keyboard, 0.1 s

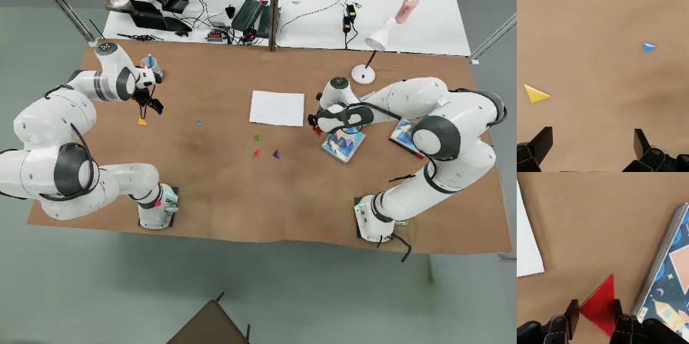R 306 1097 589, 0 100 -1, 96 -1 -27, 40. L -491 944 607, 0 100 0, 91 0 -42, 88. Camera 1172, 0 95 31, 100 0 0

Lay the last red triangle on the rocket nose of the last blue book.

R> d26 f4 w2 e5 x40
